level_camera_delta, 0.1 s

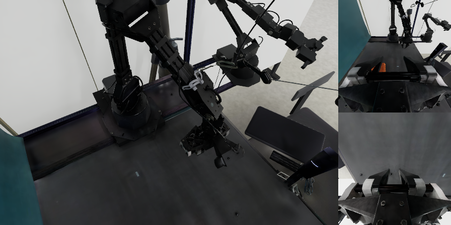R 106 643 333, -2 100 0, -86 -1 -50, 29. L 197 416 -83, -48 21 85, 87 -2 49, 66. Camera 689, 0 80 60, 100 0 0

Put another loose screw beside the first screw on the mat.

R486505531500500499501 L500500500
